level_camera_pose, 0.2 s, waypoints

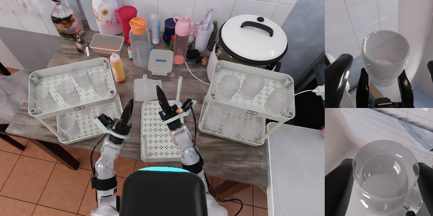R -2 544 385, -44 -48 76, -1 85 53, 59. L -92 570 348, 36 -59 72, 3 -76 -64, 77. Camera 907, 2 86 51, 100 -2 0
R500636346456452576499585553059 L477642337536441572503424436077

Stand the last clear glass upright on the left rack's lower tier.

R499636346455451575499584554044 L477643337536441572502423436078
